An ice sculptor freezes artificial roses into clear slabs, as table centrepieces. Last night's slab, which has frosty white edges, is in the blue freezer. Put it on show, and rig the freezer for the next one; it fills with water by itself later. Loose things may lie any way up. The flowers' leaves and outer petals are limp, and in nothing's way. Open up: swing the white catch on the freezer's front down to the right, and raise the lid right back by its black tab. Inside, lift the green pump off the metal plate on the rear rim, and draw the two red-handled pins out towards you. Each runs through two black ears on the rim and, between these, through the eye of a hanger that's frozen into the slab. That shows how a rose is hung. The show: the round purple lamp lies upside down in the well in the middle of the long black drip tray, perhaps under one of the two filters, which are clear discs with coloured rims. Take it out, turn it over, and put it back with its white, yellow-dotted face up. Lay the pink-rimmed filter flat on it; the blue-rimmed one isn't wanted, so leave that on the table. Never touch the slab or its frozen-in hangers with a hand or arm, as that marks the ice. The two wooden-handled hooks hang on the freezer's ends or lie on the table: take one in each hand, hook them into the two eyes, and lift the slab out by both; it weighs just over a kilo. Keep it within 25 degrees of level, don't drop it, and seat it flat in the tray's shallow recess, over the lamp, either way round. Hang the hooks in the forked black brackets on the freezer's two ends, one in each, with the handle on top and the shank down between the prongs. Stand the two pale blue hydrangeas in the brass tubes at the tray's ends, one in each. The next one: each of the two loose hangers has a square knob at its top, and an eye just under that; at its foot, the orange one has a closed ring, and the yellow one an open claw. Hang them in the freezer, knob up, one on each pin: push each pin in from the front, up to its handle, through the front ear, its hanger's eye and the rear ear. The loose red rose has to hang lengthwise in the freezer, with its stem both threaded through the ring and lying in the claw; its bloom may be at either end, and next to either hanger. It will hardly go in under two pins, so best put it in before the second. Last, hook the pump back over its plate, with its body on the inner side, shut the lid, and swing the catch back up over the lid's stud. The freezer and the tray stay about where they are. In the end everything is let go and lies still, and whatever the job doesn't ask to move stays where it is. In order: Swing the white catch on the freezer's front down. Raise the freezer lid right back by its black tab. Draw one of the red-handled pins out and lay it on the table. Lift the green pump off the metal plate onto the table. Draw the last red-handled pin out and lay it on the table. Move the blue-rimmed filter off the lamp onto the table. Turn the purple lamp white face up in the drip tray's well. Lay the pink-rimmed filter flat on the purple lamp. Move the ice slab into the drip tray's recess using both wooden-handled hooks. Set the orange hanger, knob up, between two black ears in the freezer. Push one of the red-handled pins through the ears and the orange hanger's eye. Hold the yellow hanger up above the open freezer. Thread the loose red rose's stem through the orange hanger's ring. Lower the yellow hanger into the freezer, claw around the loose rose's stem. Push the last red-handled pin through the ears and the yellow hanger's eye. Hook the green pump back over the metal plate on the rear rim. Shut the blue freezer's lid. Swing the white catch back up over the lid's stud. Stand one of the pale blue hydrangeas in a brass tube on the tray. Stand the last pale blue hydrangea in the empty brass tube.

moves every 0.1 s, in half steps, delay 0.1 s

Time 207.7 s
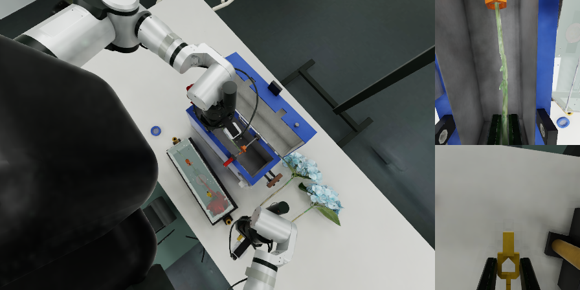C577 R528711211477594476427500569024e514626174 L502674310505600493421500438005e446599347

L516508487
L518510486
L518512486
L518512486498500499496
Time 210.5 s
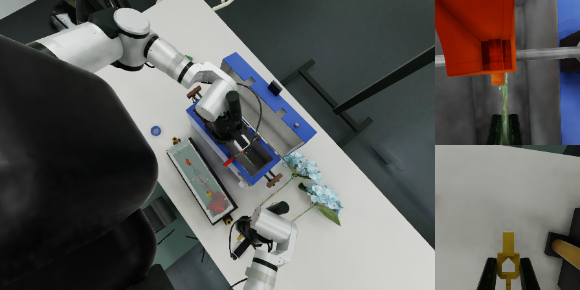C577 R528711211477594476427500569024e514626174 L514686299520595476422501438005e447608342

L502506501495502497496
L503504500495500497496
L502504501495498497496
L502504501495500497496
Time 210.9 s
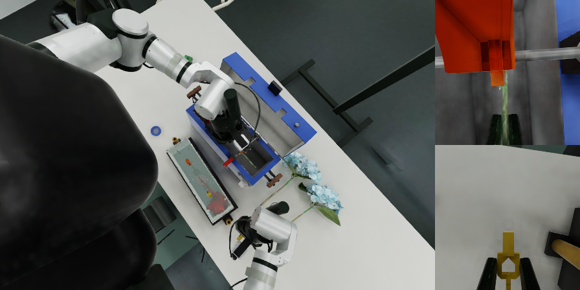C577 R528711211477594476427500569024e514626174 L514687299523594473422501438005e445609342

L500504500496500495496
L500504503
hold
hold
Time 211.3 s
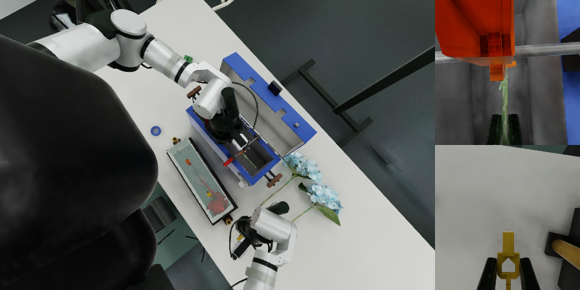C577 R528711211477594476427500569024e514626174 L514688299524593472422502438005e444610342

hold
hold
L500500500500500500520
L500500500500500500520
L500500500500500500515
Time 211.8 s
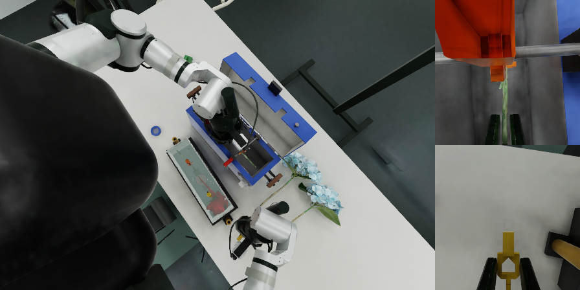C577 R528711211477594476427500569024e514626174 L514688299525593472422502438022e444610342

hold
hold
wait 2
L500488500
L500476500
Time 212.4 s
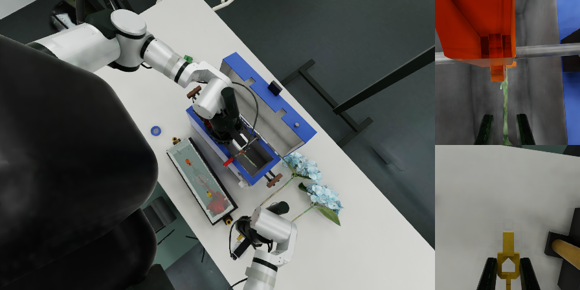C577 R528711211477594476427500569024e514626174 L514687299524593472422502438024e444610343

L503480500
L503480500
L500474500
L503478500
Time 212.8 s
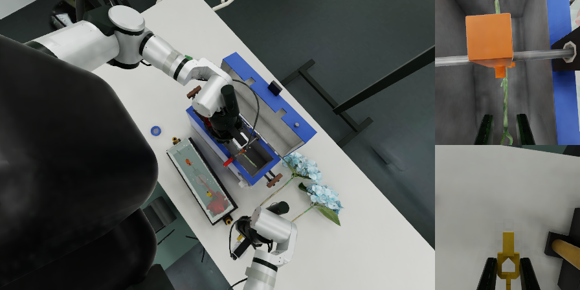C577 R528711211477594476427500569024e514626174 L514683299524593472422502438024e444608344

L501478498
L498474499
L503478500
L503478500498500499521
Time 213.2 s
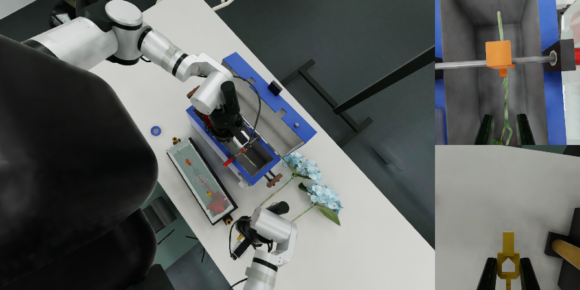C577 R528711211477594476427500569024e514626174 L514679299525593472422502438024e444606345

L500474500499500502521
L500478500500500500513
L501478498
L500474500
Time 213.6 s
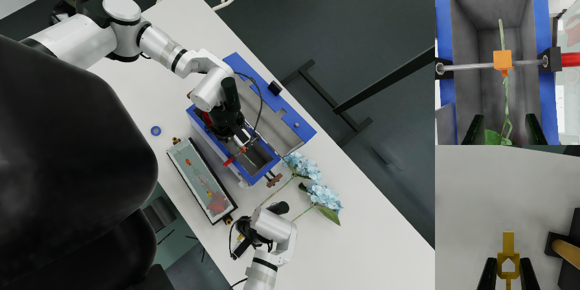C577 R528711211477594476427500569024e514626174 L514675299524593471422502438044e444604346

L503480500
L501480498
L500474497
L503478500
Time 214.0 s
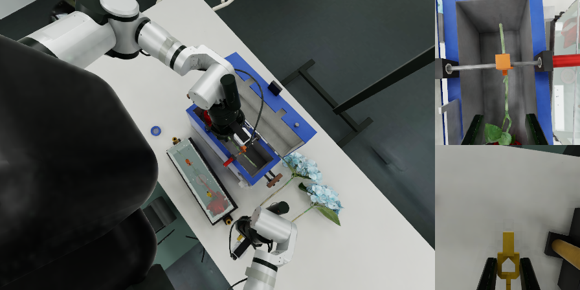C577 R528711211477594476427500569024e514626174 L514670299524593471422502438044e444602347

L500490500
L498498499
hold
hold
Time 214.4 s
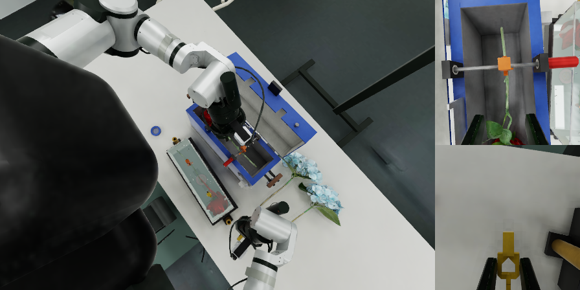C577 R528711211477594476427500569024e514626174 L514669299525593471422502438044e443601348

hold
L500486497490494500500e491500506
L499452494468480497500e462502519
L499410502446462493500e425504533
L499372519434454490500e402498538
L499356536436454487500e397490535
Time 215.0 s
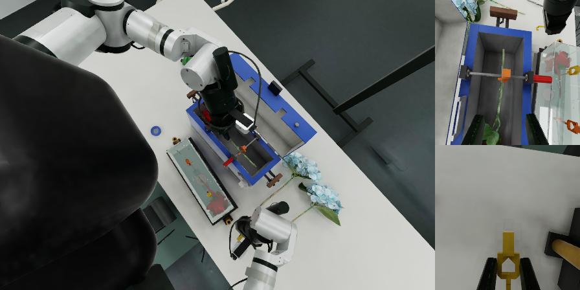C577 R528711211477594476427500569024e514626174 L514656298534581452434484427044e434601352

L496368544450460487500e410486527
L492414531470476491500e440488516
L495464514489492495500e474494506
L498494503
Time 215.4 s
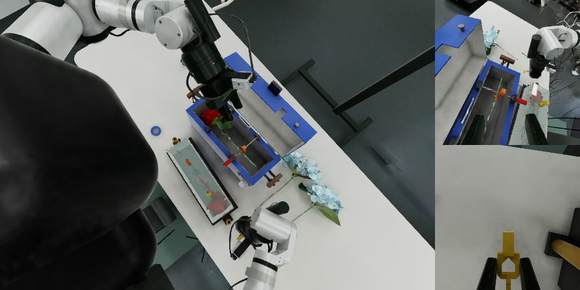C577 R528711211477594476427500569024e514626174 L513634305552561440450465421044e419599357

hold
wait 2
R502498501500496500490e500500500
R506496502501486496490e498500499
R512492504500472490490e497502498
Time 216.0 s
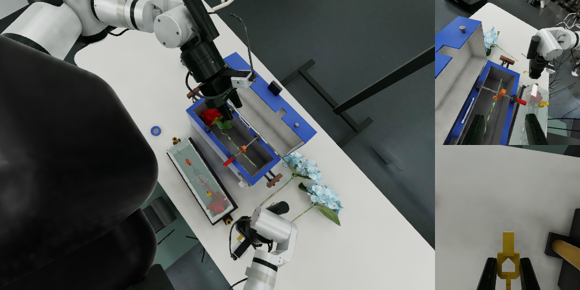C577 R529711211478595476426500567024e514626174 L513633305552561440449465421044e419599357

R515488503498460486490e495502497
R520484507498450482490e493502495
R524476515498442479490e490504493
R528464522496438475490e490504493
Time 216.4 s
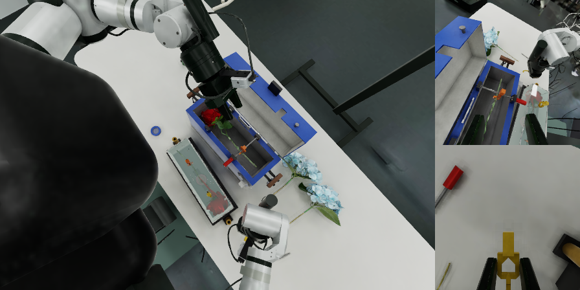C577 R535707213502596471407513535024e513626174 L513633305552561440449465421044e419599357

R528454537498436472490e490504493
R524444546499436467490e489504492
R521432549498438464490e487504491
R518422554498442464490e489504492
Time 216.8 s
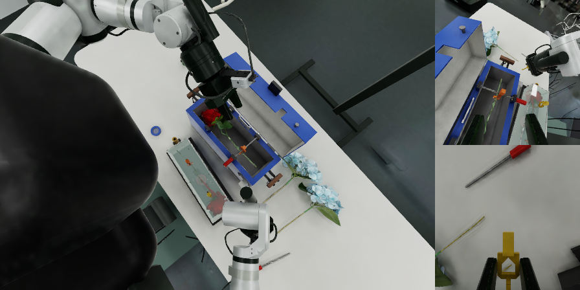C577 R541697220534591476406534495024e511627173 L513633305552561440449465421044e419599357

R512412555498448464490e487504494
R505406552500456466490e487504494
R498406548503462468490e489504492
R495412538505468469490e489502492
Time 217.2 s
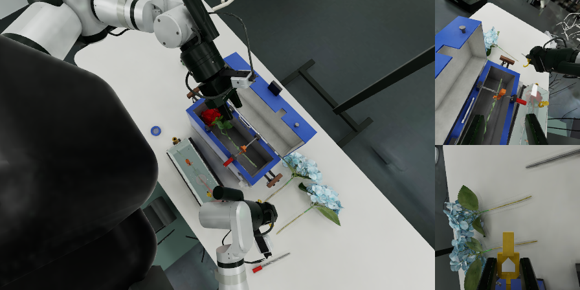C577 R544675233565576496429559461024e509628171 L513633305552561440449465421044e419599357

R493420527502476472490e490502493
R493432517501484478490e493502495
R494448513503490485490e494502498
R493472507503494492490e495502497
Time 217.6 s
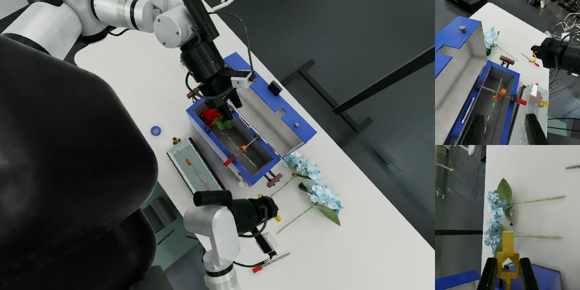C577 R543661237577563506446570454024e508628170 L513633305552561440449465421044e419599357

R494492501e497502498
hold
hold
hold
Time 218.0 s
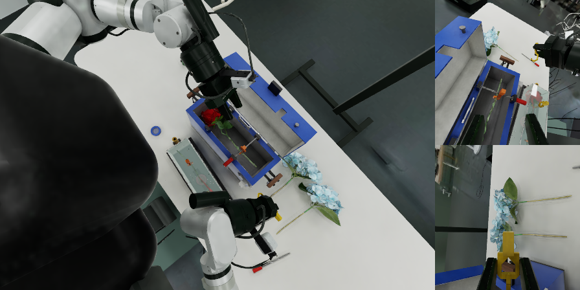C577 R543660237578563507447571454024e508628170 L513633305552561440449465421044e419599357

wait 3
R503498510498496496490e502502504
R509494533492482487490e510502514
R515486569487464474490e519504525
R516474602478448458490e525504537
R506464627470436445490e531502549
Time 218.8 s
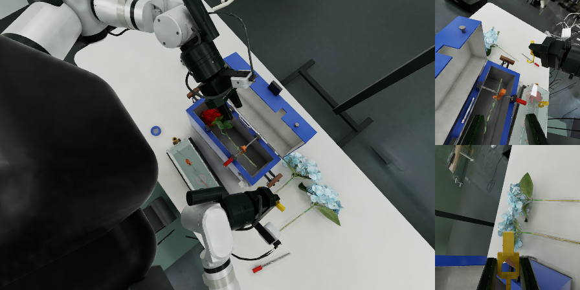C577 R545658246584552518467573440024e510628173 L513633305552561440449465421044e419599357

R487456643466428434490e535498554
R464452651462422422490e538494557
R439454648459422412490e537492558
R416462632461428409490e536488557
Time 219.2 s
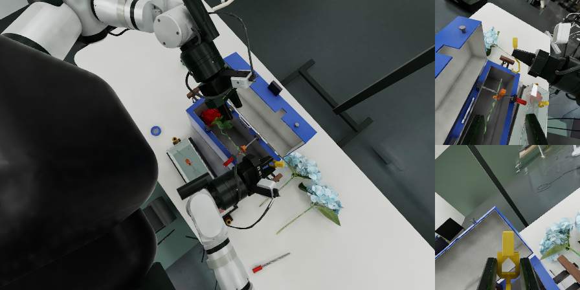C577 R541649275583517554539551424024e516628183 L513633305552561440449465421044e419599357

R404474611466436412490e531488554
R407488586471444420490e526486546
R424498559478458438490e520488534
R452502533488476462490e512492521
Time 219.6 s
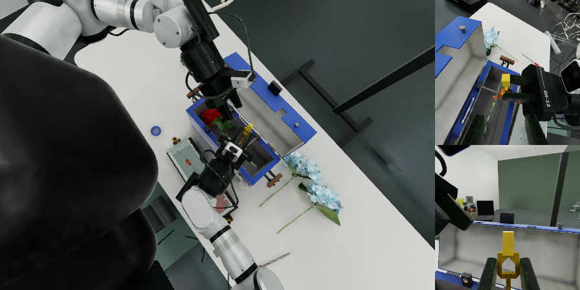C577 R521645296551491586585491448024e522626193 L513633305552561440449465421044e419599357

R481500513496490485490e505496511
R497498505
hold
hold
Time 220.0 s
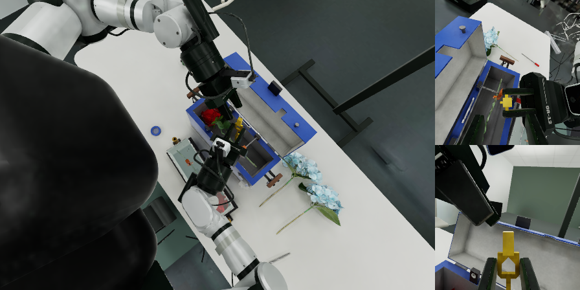C577 R518645297547489588586485452024e523625195 L513633305552561440449465421044e419599357

hold
L504506491501498498490
L510514483504496498490
L512516476504496498494
L513514478
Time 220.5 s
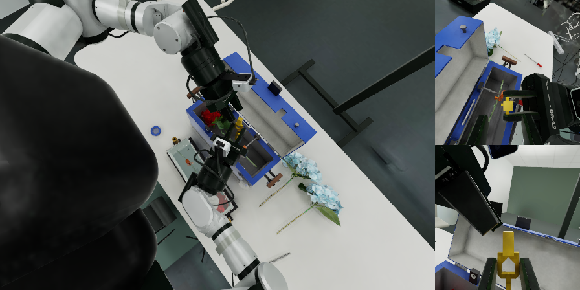C577 R519645298546489588587484452024e523625195 L514635303554561442451467419036e419600356

L511512481
L512512484500500500500
L514512488
L514514488
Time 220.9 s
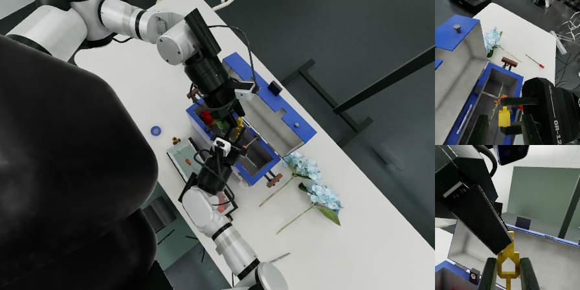C577 R519645298546489588587484452024e523625195 L517638300555561443451469419035e422602355

L509508491500500500471
L505502496500500500471
L503500500500498500483
L501500498500500500495
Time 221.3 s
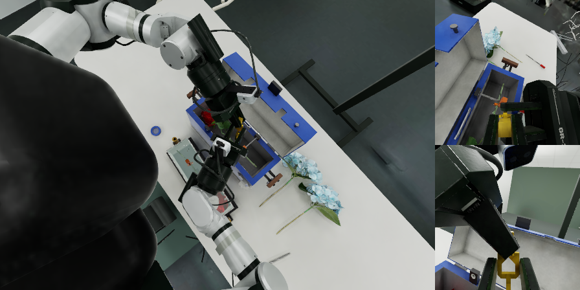C577 R519645298546489588587484452024e523625195 L518639299555562444451469418012e423603355

L501500498500500500495
L501498498500500500495
R500500500500500500522
R500500500500500500522
R500500500500500500519
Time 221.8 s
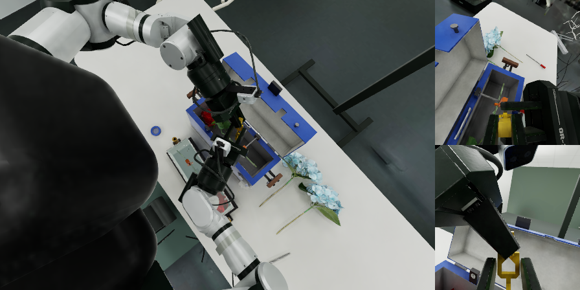C577 R519645298546489588587484452042e523625195 L518639299555562444451469418012e423603355

hold
hold
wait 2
R494502491
R490502483
